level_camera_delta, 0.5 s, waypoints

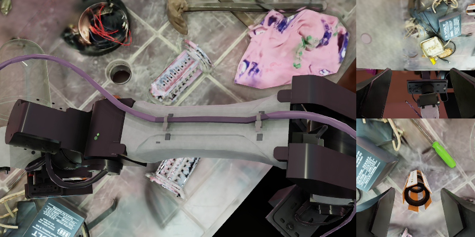R -194 668 102, -60 80 -7, -13 -1 99, 70. L -277 453 -105, -31 90 32, 72 0 70, 87. Camera 764, 0 96 26, 100 0 0

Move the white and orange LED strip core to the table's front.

R501516499499496501500
